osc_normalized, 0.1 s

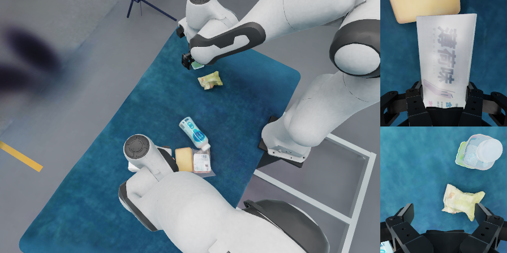R 459 -340 170, -1 0 -100, -44 -90 0, 85. L 436 124 86, 4 2 -100, -40 92 0, 51. Camera 241 163 989, 13 -27 -95, -89 -45 0

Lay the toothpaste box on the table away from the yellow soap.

[-0.035, 0.082, -0.025, 0.000, 0.000, 0.000, -1.00, -0.004, 0.069, -0.005, 0.006, -0.011, 0.030, 0.74]
